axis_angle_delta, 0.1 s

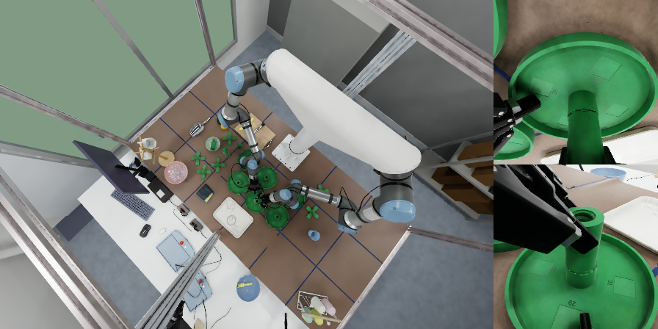R 499 1 20, 48 57 -67, 76 -65 0, 0. L 542 61 91, 57 -33 -75, 51 86 1, 41. Camera 554 -51 1503, -13 -12 -98, -67 74 0

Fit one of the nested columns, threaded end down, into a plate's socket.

right position: -0.1 -0.1 -0.3; rotation: -0.86 0.48 -0.18 0.4; gripper: 0.0
left position: -0.1 0.0 -0.3; rotation: -0.57 -0.82 0.01 0.3; gripper: 0.1
